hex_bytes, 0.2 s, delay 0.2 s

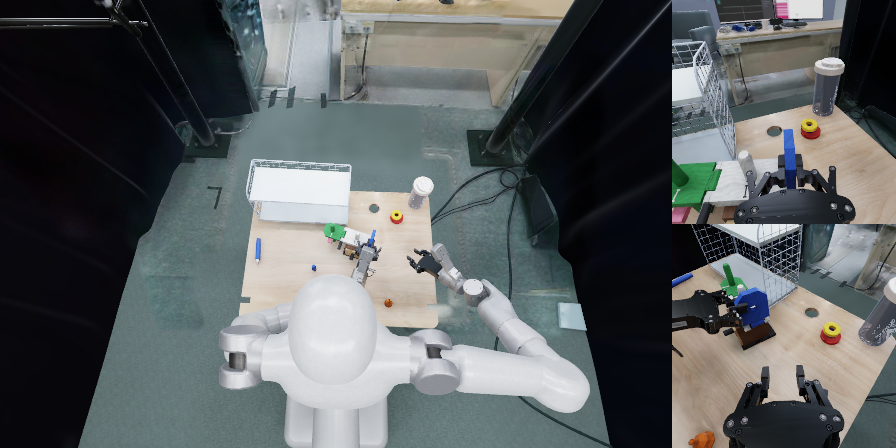R 284 1227 378, -60 47 65, 74 0 68, 33. L 126 1249 436, 32 26 91, 95 -1 -33, 12. Camera 1415, -1 92 38, 100 1 0

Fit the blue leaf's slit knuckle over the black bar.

80080080080080080087E7F37FD800800800800FFF
